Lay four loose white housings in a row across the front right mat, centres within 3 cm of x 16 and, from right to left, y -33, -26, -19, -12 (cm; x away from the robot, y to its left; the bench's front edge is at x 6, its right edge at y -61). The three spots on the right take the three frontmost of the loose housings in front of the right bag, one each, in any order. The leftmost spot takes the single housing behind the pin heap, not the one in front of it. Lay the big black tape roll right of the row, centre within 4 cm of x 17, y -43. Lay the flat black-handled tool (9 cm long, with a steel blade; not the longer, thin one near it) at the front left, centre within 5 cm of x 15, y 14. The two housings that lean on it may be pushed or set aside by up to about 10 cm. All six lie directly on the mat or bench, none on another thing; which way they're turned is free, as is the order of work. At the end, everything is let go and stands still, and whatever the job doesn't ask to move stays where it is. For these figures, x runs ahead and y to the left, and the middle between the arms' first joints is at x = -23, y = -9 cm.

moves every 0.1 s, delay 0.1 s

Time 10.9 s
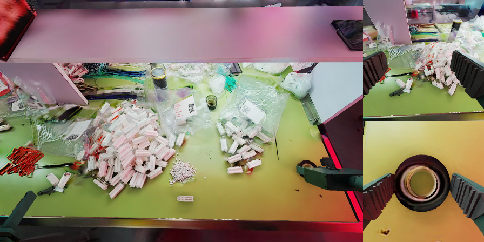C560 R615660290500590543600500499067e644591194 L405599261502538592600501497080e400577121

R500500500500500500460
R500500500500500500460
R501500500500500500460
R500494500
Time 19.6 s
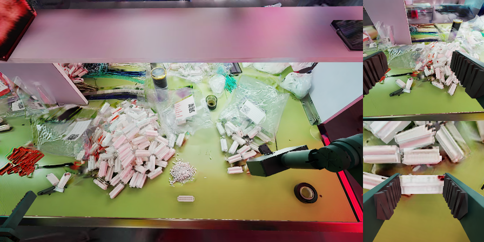C560 R566655296491596526595500531050e607581215 L405599261502538592600501497080e400577121

hold
hold
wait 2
R505500498501501500490e507503497
R517500490502504499490e525510491
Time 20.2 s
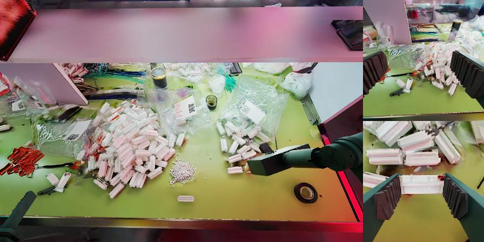C560 R566654296491596527595500531050e609582214 L405599261502538592600501497080e400577121

R528501475503506499490e545516484
R531504457502504499490e559517477
R525507441499502499490e560512476
R519507438497500500490e552506479
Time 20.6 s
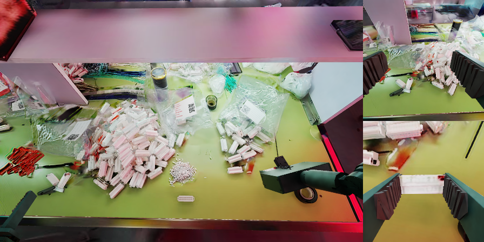C560 R576654282493595530597499524050e625587207 L405599261502538592600501497080e400577121

R512505455497499500490e534502486
R507504481e514500494
R502501497
hold
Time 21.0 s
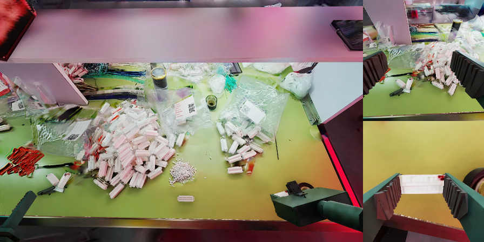C560 R581656267494596527597499524050e639589202 L405599261502538592600501497080e400577121

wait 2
R499505500
R500509500
R500510500
R500509500
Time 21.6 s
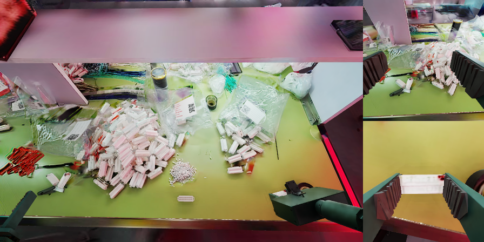C560 R580659267493596527597500524050e638589201 L405599261502538592600501497080e400577121

R500506500
R500505500
R500504500
R500502500500500500527
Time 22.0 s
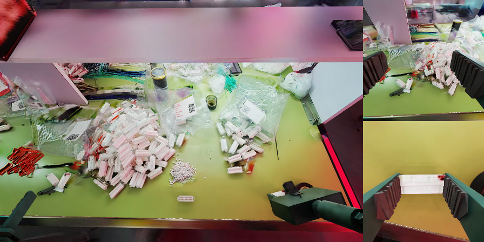C560 R580661267493596527597500524050e638589201 L405599261502538592600501497080e400577121

R500500500500500500527
R500500500500500500522
R500500500500500500511
hold
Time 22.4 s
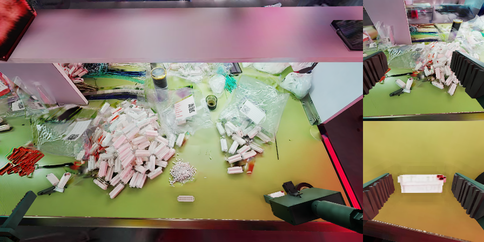C560 R580661267493596527597500524075e638589201 L405599261502538592600501497080e400577121

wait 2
R500494500
R500488500
R500487500
R500488500
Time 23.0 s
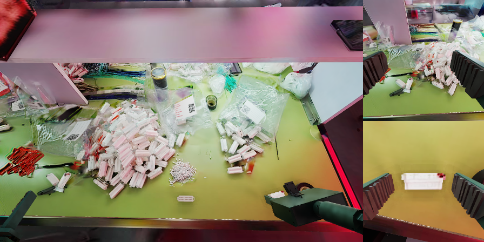C560 R580658267493596527597500524076e638589201 L405599261502538592600501497080e400577121

R500488500
R500493501
R501498501
hold
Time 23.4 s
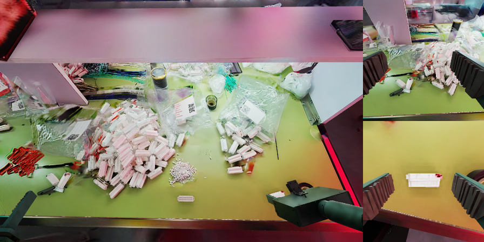C560 R580654267493596527597500524076e638588202 L405599261502538592600501497080e400577121

hold
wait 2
R497501502e498500502
R490502509500501501500e490498507
R482503517500503501500e481496514
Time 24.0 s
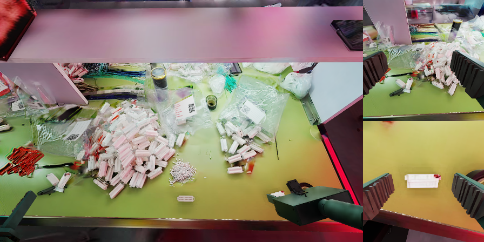C560 R579655268493596527597500523076e636588204 L405599261502538592600501497080e400577121

R473503522499503501500e472493520
R466502526499503501500e465490524
R462501527500503501500e462486526
R459497526501502501500e460483526
